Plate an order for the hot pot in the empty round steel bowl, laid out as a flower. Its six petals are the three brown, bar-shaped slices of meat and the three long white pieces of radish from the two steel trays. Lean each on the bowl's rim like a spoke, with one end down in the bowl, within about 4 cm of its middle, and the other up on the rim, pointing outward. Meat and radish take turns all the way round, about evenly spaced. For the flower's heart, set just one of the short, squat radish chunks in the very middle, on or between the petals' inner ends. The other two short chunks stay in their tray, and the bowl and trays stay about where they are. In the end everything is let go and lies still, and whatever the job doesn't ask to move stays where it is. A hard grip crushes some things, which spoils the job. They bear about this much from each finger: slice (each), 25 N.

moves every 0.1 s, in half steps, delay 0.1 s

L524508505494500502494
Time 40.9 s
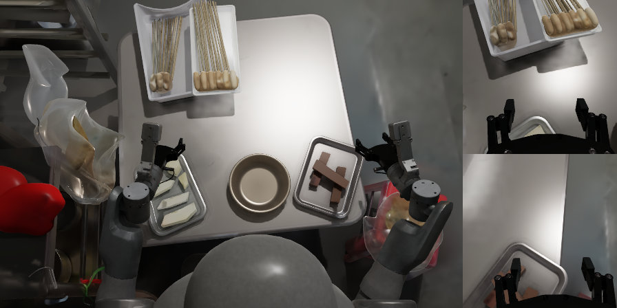C573 R594782347480559578597500524070e578775229 L454782347513558580599500485070e427773224

L546516510488500501494
L567514518488502499488
L571514520486502501488
L575518518484504501488e486490577
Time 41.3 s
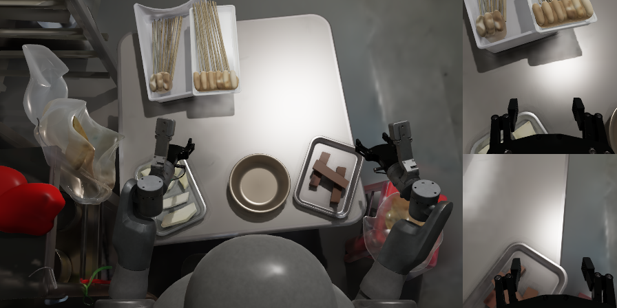C573 R594782347480559578597500524070e578775229 L463787348512566574599499485060e433775231

L539506516494504506488
L537506516492502506488
L555518513484502503490
L569518520484506505494
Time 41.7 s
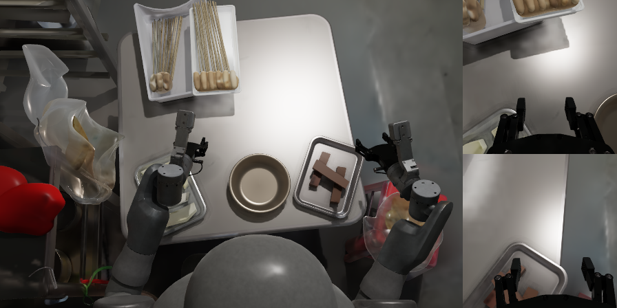C573 R594782347480559578597500524070e578775229 L474791350512573567599499484044e432773242

L541506516492504504500
L543508512490504503500
L556524511482506505500e515480565
L569524516480508505500e522474575
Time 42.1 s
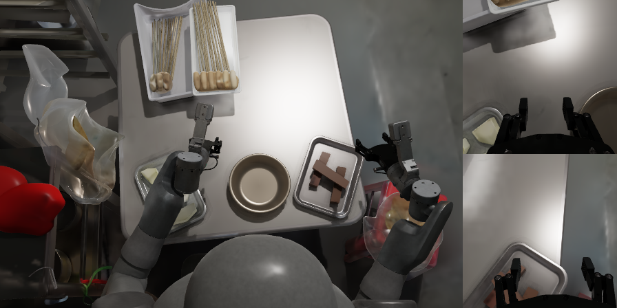C573 R594782347480559578597500524070e578775229 L484796352512581558598499481040e436771253

L559524515478510507500
L562530511474516509500
L542518510484512507500e505462564
L522516509485512509500
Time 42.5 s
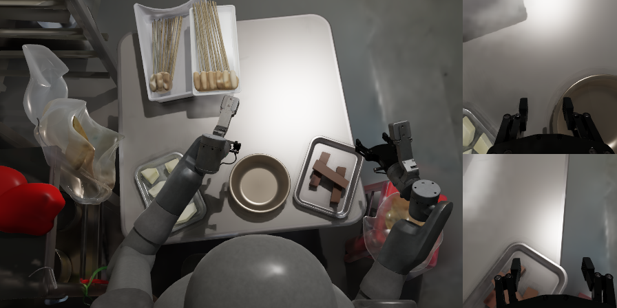C573 R594782347480559578597500524070e578775229 L497803352513590541596499473040e440765268

L514528499477518511500
L498530492475524513500e460420576
L474524491479526513500e442402577
L438520491485526515500
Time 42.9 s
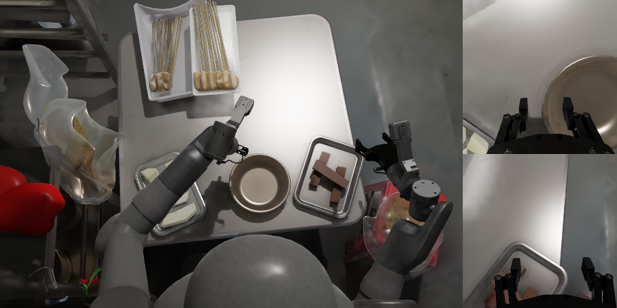C573 R594782347480559578597500524070e578775229 L501810349513597522591497458040e436753280

L427516486487528515500
L442508491491518512500e456418534
L438502497495514512500
L437504485496518508500
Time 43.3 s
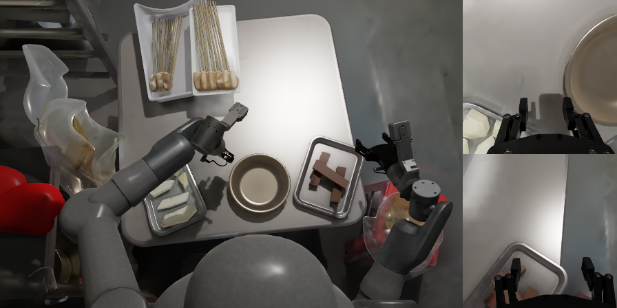C573 R594782347480559578597500524070e578775229 L491814345509599512584499445040e426738288

L425506478493522510500
L425504478496520508500e456436502
L425500482498518508500
L423502478496518506500
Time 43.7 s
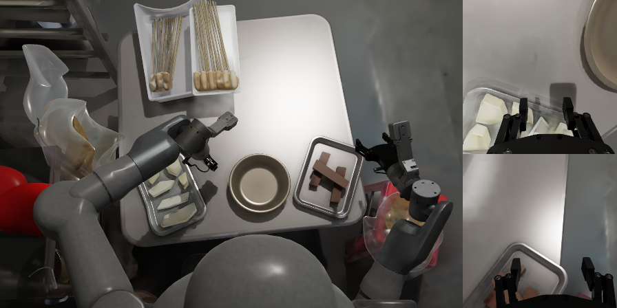C573 R594782347480559578597500524070e578775229 L477816340505600506574500433040e417725289

L455500486498510504500
L453500488500510504500e478454497
L443500479498516504500e474442495
L419496482498516506500
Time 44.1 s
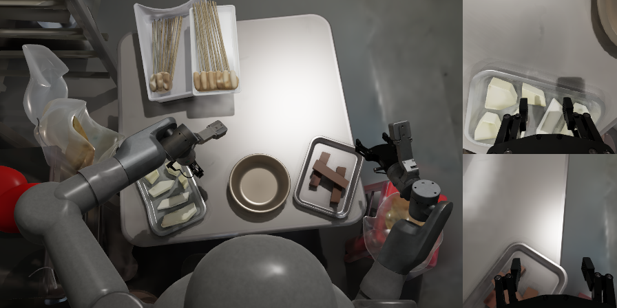C573 R594782347480559578597500524070e578775229 L467817335504600503566499425040e411719287

L452496490500508504500
L455498488500508504500
L449498481500514502500e483454489
L441498483500512502500e481450489
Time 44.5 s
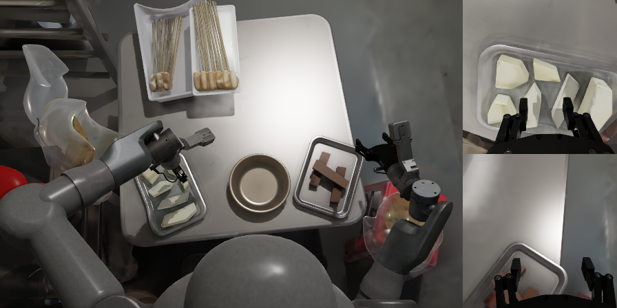C573 R594782347480559578597500524070e578775229 L458817332501600501560500420040e407713284

L450494491500510504500
L472496497
L478496495500504500500
L478498493
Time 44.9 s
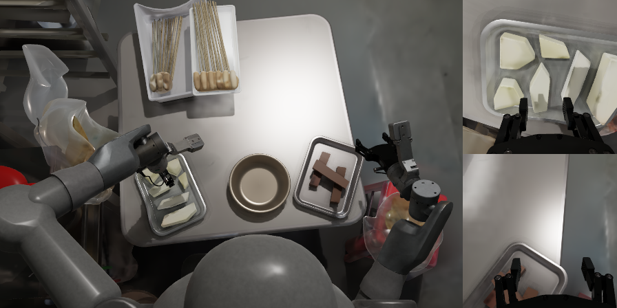C573 R594782347480559578597500524070e578775229 L449817329500600500554500416040e403706282

L476498495500504502500
L482498495e496482496
L484496497
L484496499502504500500
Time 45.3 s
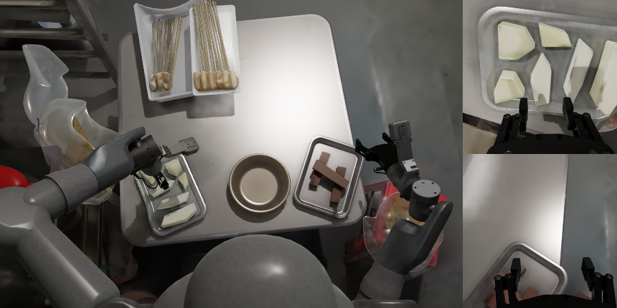C573 R594782347480559578597500524070e578775229 L445818327500600500552500415040e402705281

L484498497
L484498495500502500500
L490498497
L496496502
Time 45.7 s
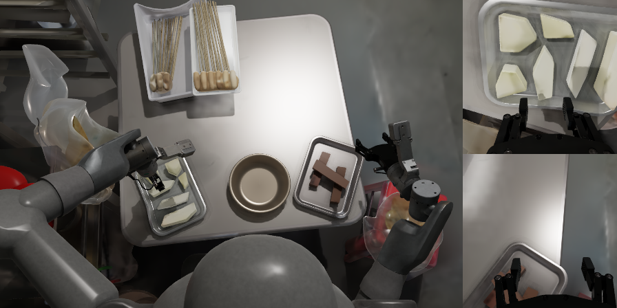C573 R594782347480559578597500524070e578775229 L442817326500600500551500414040e401703280

hold
hold
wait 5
R494512492498492500494 L500530498
R491524485496484498494 L500560498
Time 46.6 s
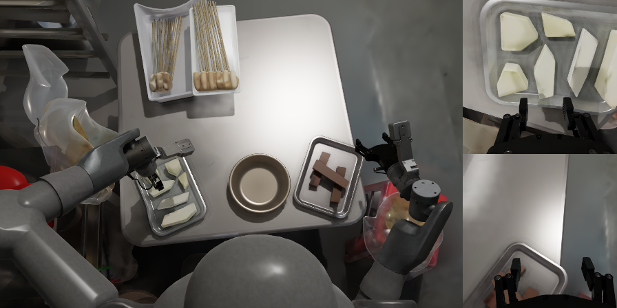C573 R594782347479559578597500525070e579775229 L441817327500600501551501414040e401704280

R489544473490474495488 L499580488498502502500
R486554467488466495488e572480470 L501582486
R484560463488464493488e582474468 L499570488e510554505
R488564461488466491488 L499556488e506548498
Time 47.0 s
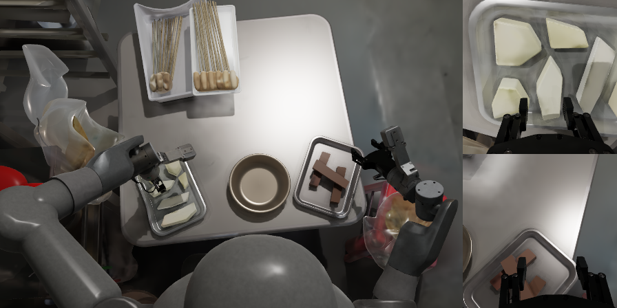C573 R590788343467562571591501542058e586774226 L441829327500600502550502413040e404709282

R484562461488464493490 L503542488
R484560463488464493494e567468489 L503532490
R484558465490464491500e573462492 L502522494498500500494
R486562461489464487500 L502516496498500500494
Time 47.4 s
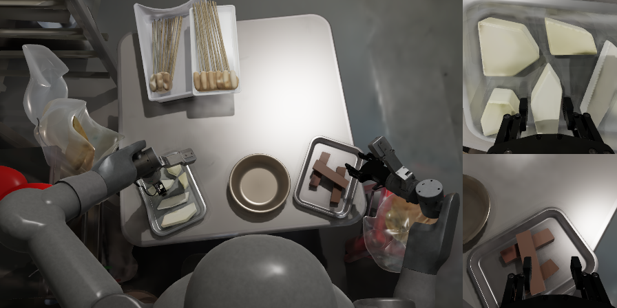C573 R586800335452568555575500566045e600768223 L441837326499600501550501413039e405716282

R488552465491470489500 L502510496500500500488
R489540475494476494500 L502508494500502500488
R495522488498486496500e544470502 L502506494498502500488
R500508496e546466498 L502506494498500500488
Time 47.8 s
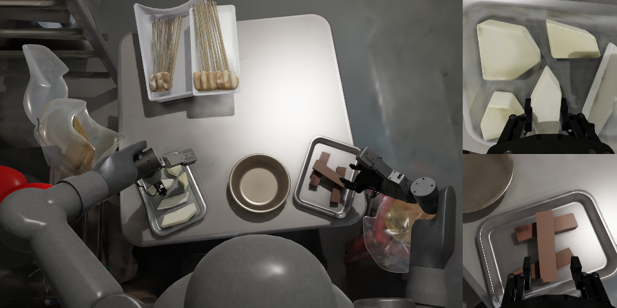C573 R583809329447574542562500579045e607764223 L441838327499600501550502413028e405717283

R508506494 L502494494498500500494
R500504496 L500484494498500500494
L500456498500494496494
Re524480499 L500434504504488494504
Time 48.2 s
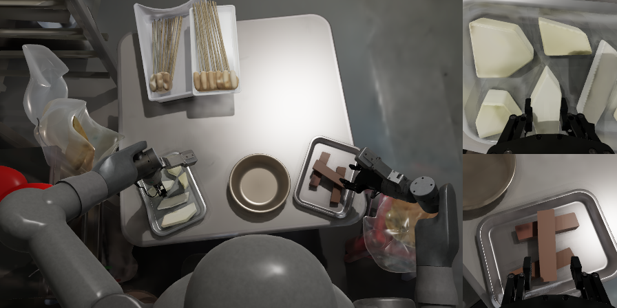C573 R583810329447574541560499580045e613760223 L441836325500600499550500413028e404716282

Re528476499 L523434515509478490500e464488466
R506504496 L549446521511472487500e473506471
R498502500 L544470510507480488500
R498500502 L546484502505484490500
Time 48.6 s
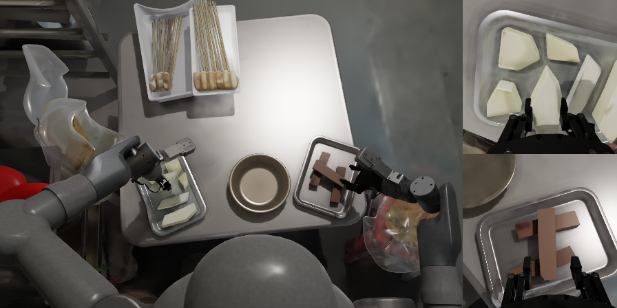C573 R584810329447575540560499580045e616757223 L447825328506600506562500422028e399714277

Re520480501 L560484509507478488500
Re524478501 L562486507505480488500
R504502496 L560490507505480488500
L569490512509478488500
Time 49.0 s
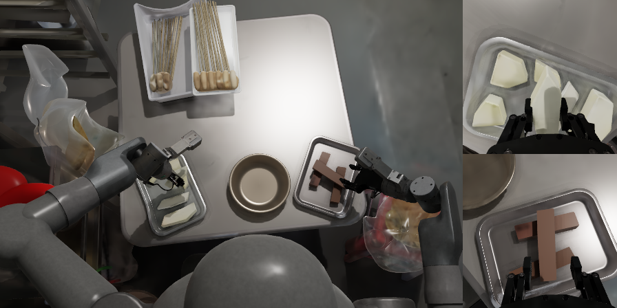C573 R584810329447574541560499580045e618755223 L457821330512599512574499432028e399717276

L566494507509482490500
L568496506507482490500
L572496510509478490500
Re512488503 L568496508509482490500
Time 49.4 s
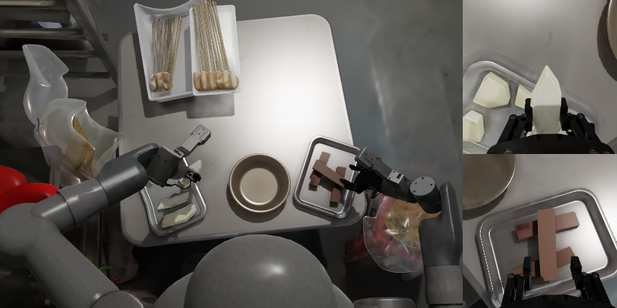C573 R584810329447574541560499580045e618755223 L470819333516596521583498445028e401721277

Re512488503 L568500506507482490500
L572500510509478490500
L570500508508482492500
L570502506508482492500
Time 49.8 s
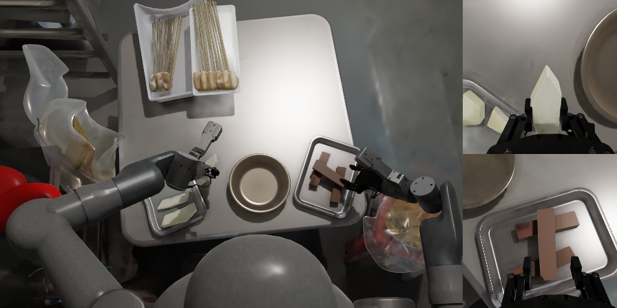C573 R584810329447574541560499580045e619754223 L482818337518593531591496458028e406727280

L574502510511478491500
L568502506508480492500
L568504506508482494500
L574504510512480493500e558554507
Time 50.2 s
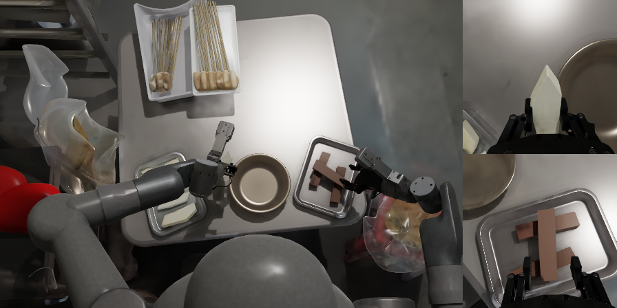C573 R583810329447574541560499580045e619753223 L495817340517590541596495472028e414733284

L570506506510482493500e556552503
Re508492502 L566512499506482494500
Re508490502 L560508505508482496500
L556506503508486496500
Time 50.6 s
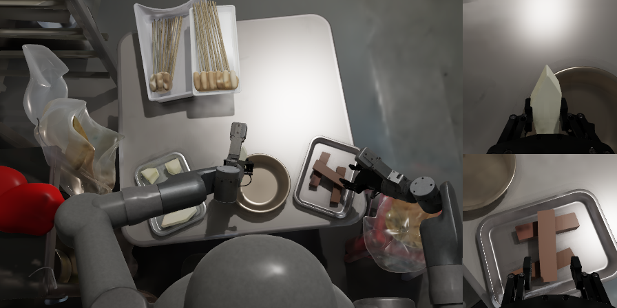C573 R583810329447574541560499580045e620753223 L507817342513585550599493486028e425741285

L544506500506488496500
L528506499502492498500
L524506499502494498500
L520504503504492498500
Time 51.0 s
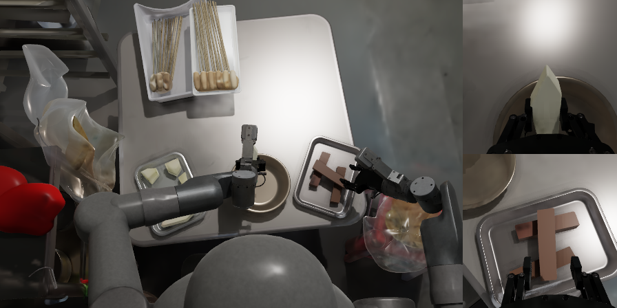C573 R583810329447574541560499580045e620752223 L514818343511583555599492493028e433744287

L522504499502492498500
L518506499502494498500
L516504499502496498500
L514506499502496500500e520498507
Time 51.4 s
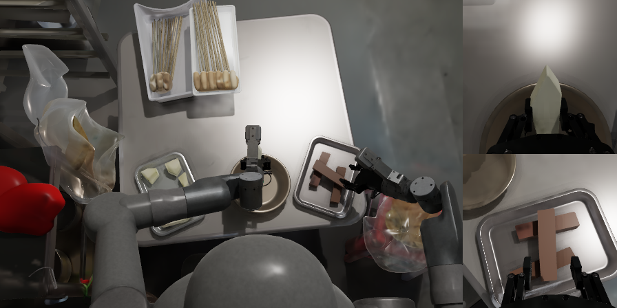C573 R583810329447574541560499580045e621752223 L518818344509581558600491498028e437746287

L516506499502494500500e522496507
L514500503
L508496504
L502496504
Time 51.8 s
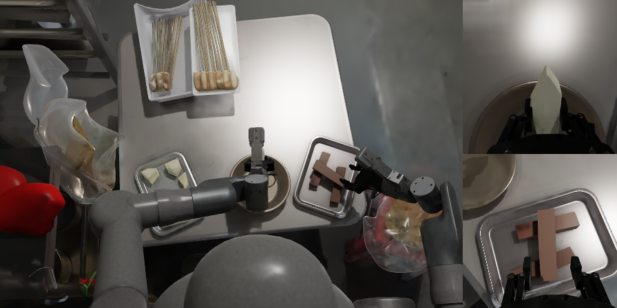C573 R583810329447574541560499580045e621752223 L520819344507581559600491500028e440746287

L502498504
L502498502
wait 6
R488528507 L500518500502498500500
R475554517 L500536498502496502500
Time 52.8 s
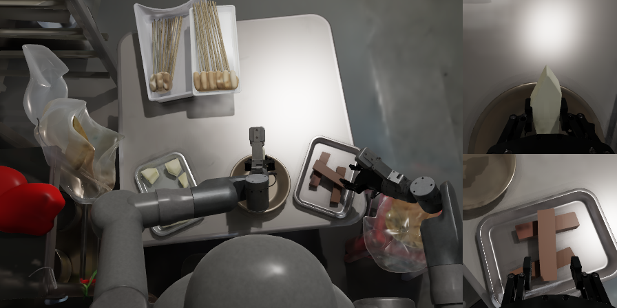C573 R583811329447574541560499580045e620753224 L520819345507580560600491501028e441746287

R473548517 L500540492
R475544521 L503542488
R473554523 L500544492
R473548517 L501540490
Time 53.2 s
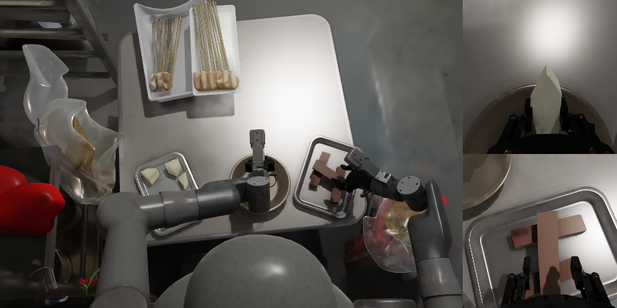C573 R579822332447575541560499580045e616757227 L520825345505579561600492502028e444748286

R479536515 L501534490
R487534515 L500532492
R489530509 L500528492
R492522506 L500520492
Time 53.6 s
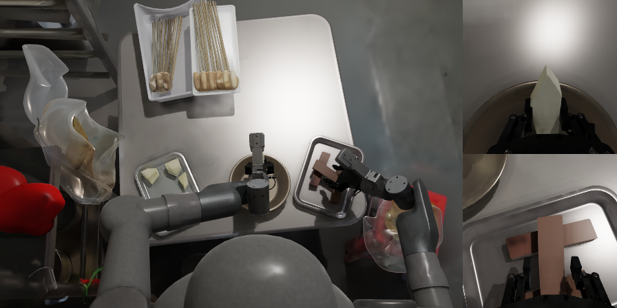C573 R575830334447574540560499580045e612760231 L520831345505580560600492502028e445750285

R496514506500500502494 L502512492498500500518
R498508504500500502494 L500510492498500500518
R498504504500500500488 L500508492498500500513
R496502502500500500488 L500508494
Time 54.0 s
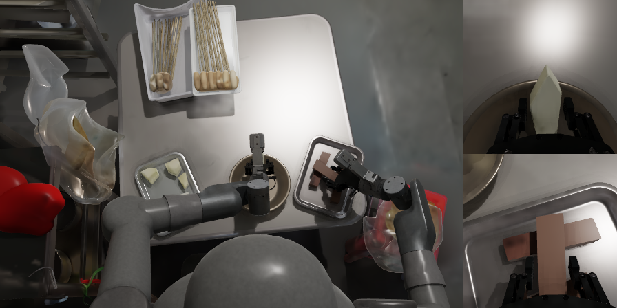C573 R575833335447574540560499580041e611761232 L520832345505580560600492502042e446751285

R498500502500500500488 L500498494
R500500502500500500488 L500486492
R500490502500500500488 L500458496498506500500
R498478502500500500488 L498434504498512500500
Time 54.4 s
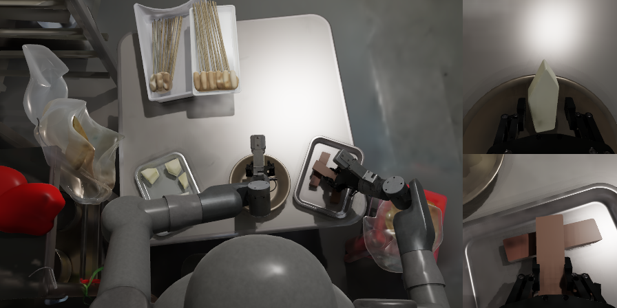C573 R575833335447574540560499580024e611761232 L521830343506581559600492501044e444750285

R500458502500496500488 L472440497500520500500
R502448502498492498488 L447460481500526502500
R504450504498490496494 L439478477498524504500
R496460508498484494494 L441482477498522504500
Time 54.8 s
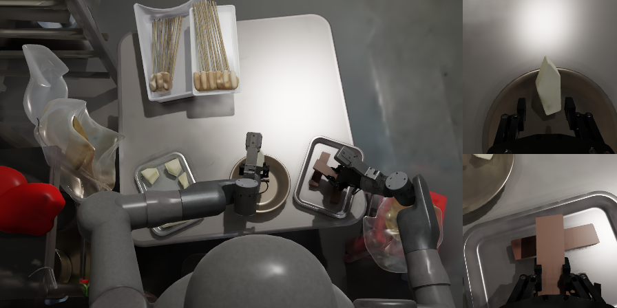C573 R574826334446575537557501582022e614759233 L516821339514582556599492486044e432744286

R486474503496480492494 L437486471500524502500
R484476505497478490504 L430488468500524504500
R490482505498484494500 L449492479498514504500
R486484507500484494500 L453492482500514502500
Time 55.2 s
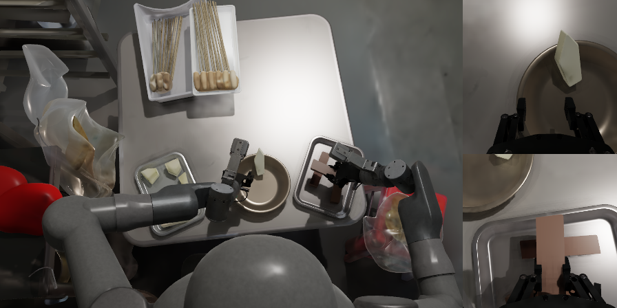C573 R572821334445579528546501589022e616757238 L506819333521583552595494471044e418738283

R478488503498480492500 L445494471500522502500
R472484507498478492500 L428498466498522504500
R484486507498486494500e512478533 L451496481498512504500e454482466
R480490507498486494500e514474535 L451498479500514504500e456484462
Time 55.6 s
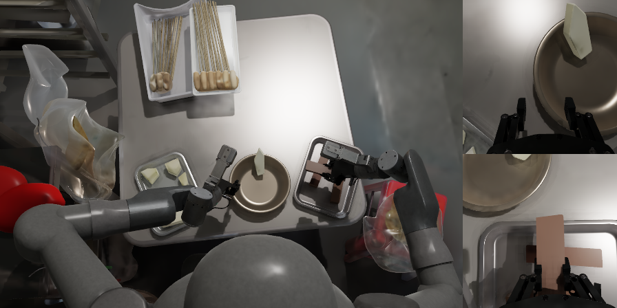C573 R567819334446582519533500594022e616755245 L495818327527584547590495457044e406731277

R482492505499480490500 L446500467498522502500
R472488507499476490500 L428506458496522504500
R480490507500484494500 L451498481500512502500
R476492507500484494500e504480532 L451500479500514504500
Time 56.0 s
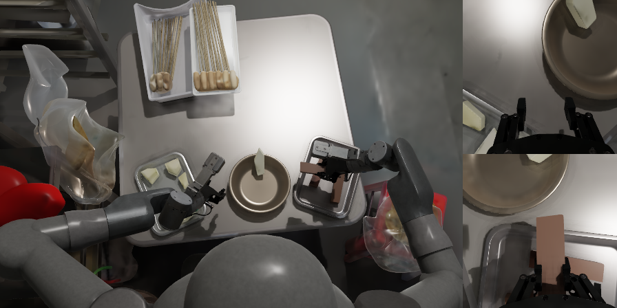C573 R564818334449586511521500598022e617751251 L486818321532585542584496445044e397727270

R474494503500480492500e504474540 L444502469500522504500
R474490507501478490500 L428504466498522504500
R486492507500486492500 L451502479498512504500
R476494507500484494500 L451502479500512504500
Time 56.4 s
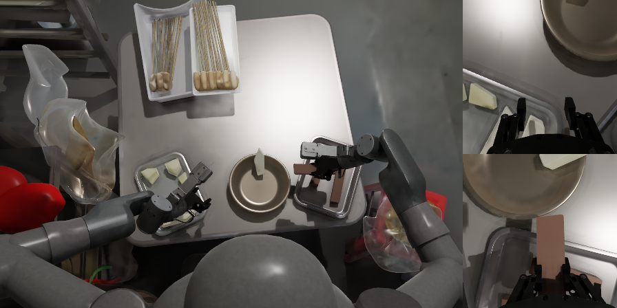C573 R558817335453588503507500600021e616748259 L475818314536586536575497434044e390721261

R472496503500480492500e494476540 L448504469500522502500
R464494504500476492500e492470548 L428510464500522506500
R484494507502484492500 L449506481500512504500e482488457
R482494509502486492500 L453508480500512502500e484490459
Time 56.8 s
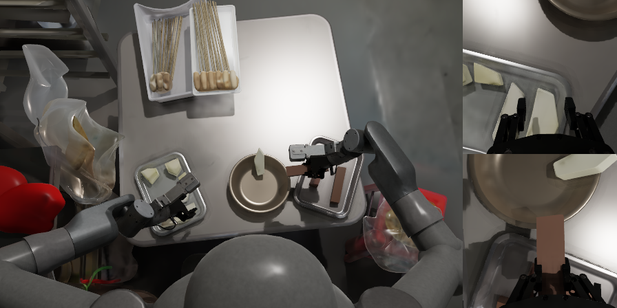C573 R553817334458591497494500600021e614745266 L465819309539587531564499423044e385716253

R474496505502480492500 L444514465500520504500
R464494504502476492500e482474545 L428520456498520506500
R476496505502484494500e494468536 L453510478498512504500
R478496509505482490500 L459512484500514504500
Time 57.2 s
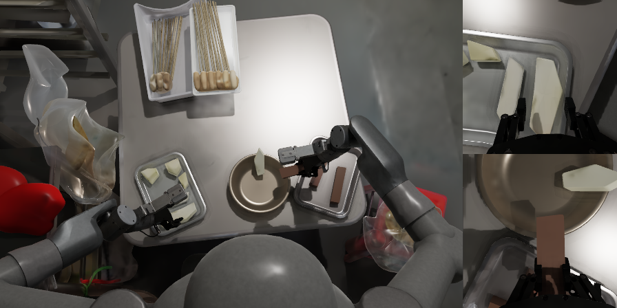C573 R548817334464593493481500598021e611742272 L455822302541588525553499415044e382714245

R472498507503476490500 L461514482502520502500
R462496502502476492500 L457516482500514504500
R468498506504480492500e478470539 L474508493500506502500
R472500505504480492500e480464539 L490502499
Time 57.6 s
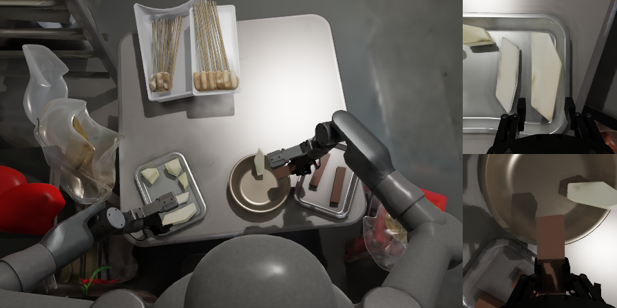C573 R542817335471595490467500594021e607739278 L449825298542588521543500410044e382712242

R480498509505480490500 L496500502
R480496507504484494500
R484498503502490496500
R488500501502492496500e491472522
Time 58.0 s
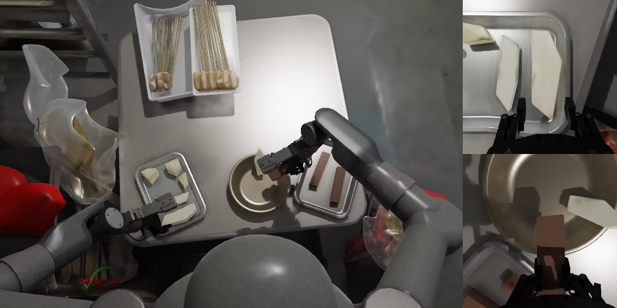C573 R538817335477597489456500590021e603735283 L448825298542588521543500410044e382712241

R488500503502490496500e489466525
R492498508504486494500
R488498505504488496500
R486500503502490496500
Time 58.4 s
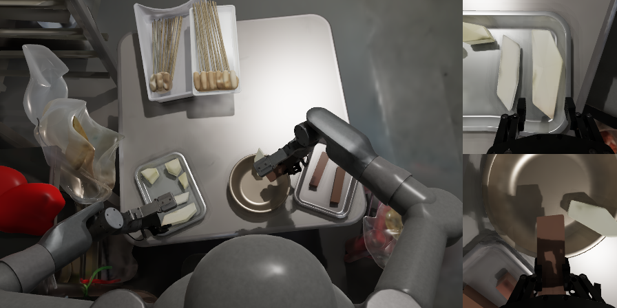C573 R536818335480597489449500586021e601731287 L448825298542588521543501410044e382712241

R492498502502494498500e489482513
R496496502e495482510
R504496504
R502498504
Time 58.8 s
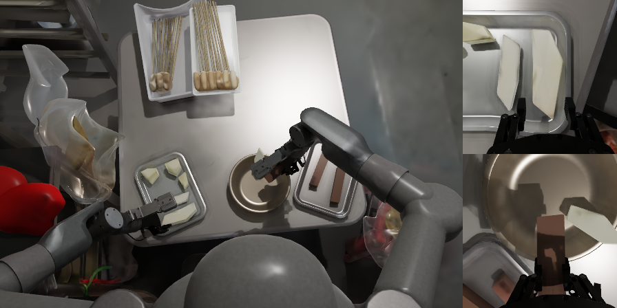C573 R535818335482598489446500584021e600729289 L448825298542588521543501410044e382712241

hold
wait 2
R496520506502492502500 L518510507
R491540512502486504500 L533522512
R494554504500490502500 L538542508
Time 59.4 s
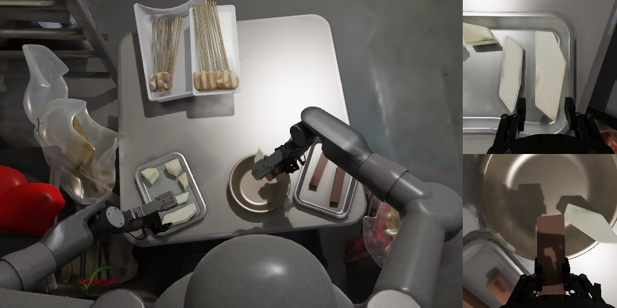C573 R535820337481598490443498582021e599730289 L449826300542588522544501410044e382713243

R496554498 L528556501
R498544494e482506505 L514542495
R498534494e486500507 L506522492
R502520500 L500516498
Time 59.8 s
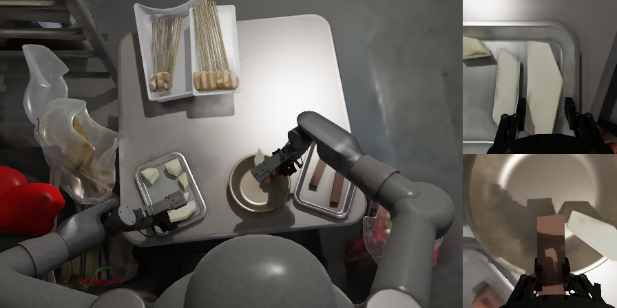C573 R534829337480597489441497581021e595732290 L453833302542588521543501410044e385717251

R500510502 L500516502
R498506500500500500523 L502514500498500500494
R498506496500500500523 L502512496498500500494
R498504496500500500517 L504508494498500500488
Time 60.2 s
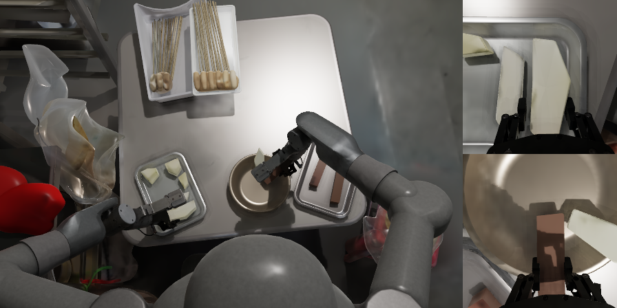C573 R534831338481598489441497581026e594732290 L453835303542588522543501410043e385718252

R498504496e496490506 L504506494498500500488
R498492496e500482508 L504504494498500500488
R500478500 L504504494498500500488
R500454500502494496500 L504494494500500500488
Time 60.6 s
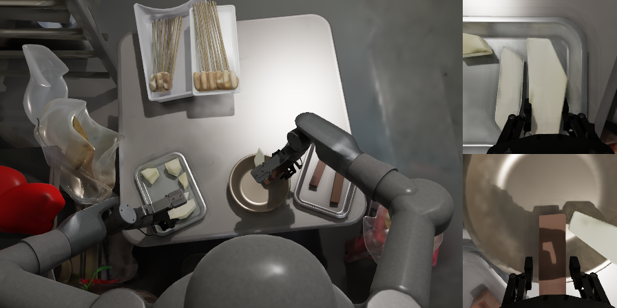C573 R534831337481598489441497581042e594731291 L453835303542588521543501410030e386719253

R504438500504490494500 L504482494500500498494
R520432505509482490500 L500456498498498504494
R544438506511476487500 L498434506496496508494
R562458507511476487500 L521426515495496512504
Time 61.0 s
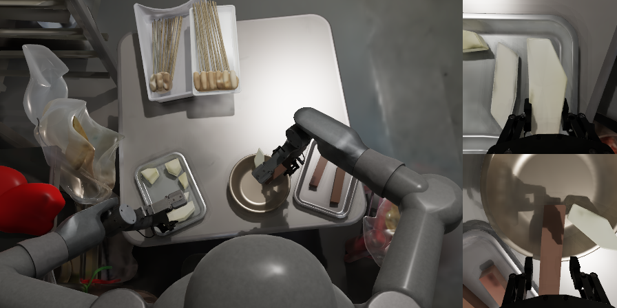C573 R535820337486599491435498576042e597725292 L452833301540590519544500410030e385717251

R570476506511478489500e536452492 L535432520493494518500
R560488501509482490500e528458493 L541444520497496514500
R558498503508484492500 L553456523497498512500e518516541
R560510503508482492500 L561462519493496516500e531526562
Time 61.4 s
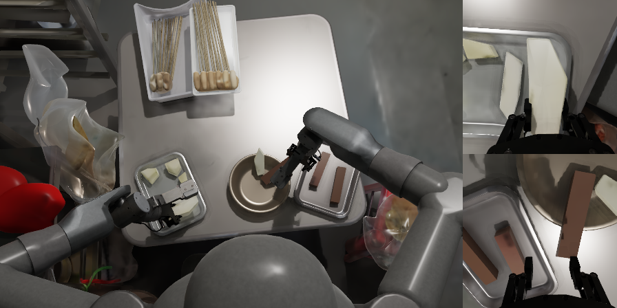C573 R548814338496600497422498563042e604716290 L457819304527595515549500413030e386715254

R562516501509484490500 L573466514491498514500
R554524499508484492500 L573476514491498514500
R552534499510482495500 L573482518491496516500
R552538497508482492500 L575486516491498514500
